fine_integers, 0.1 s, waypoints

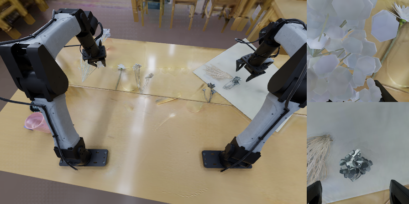R 402 -459 104, 1 -5 -100, -92 -40 1, 73. L 439 285 130, 9 2 -100, 23 -97 1, 34. Camera -32 2 617, 46 1 -89, 1 -100 -1
40151,-45945,10447,25943,-17033,639,7304,43949,28498,13040,-31122,-3690,-1481,3398

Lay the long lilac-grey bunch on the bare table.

40058,-45892,10460,25937,-17030,652,7324,46893,31276,9908,-31057,-3950,-962,0
